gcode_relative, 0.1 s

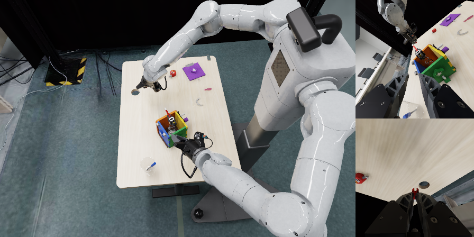R 540 -325 100, 26 -37 -89, 81 59 0, 7. L 406 44 185, 52 -75 -41, -71 -11 -69, 22. Camera 428 470 1071, -4 -50 -86, -100 9 0

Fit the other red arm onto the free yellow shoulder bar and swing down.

T1 G91 G1 X-1.7 Y-3.1 Z13.7 A0.5 B0.2 C1.4 S0.0
T2 G91 G1 X-1.6 Y-0.2 Z1.3 A-1.2 B2.4 C0.3 S21.9
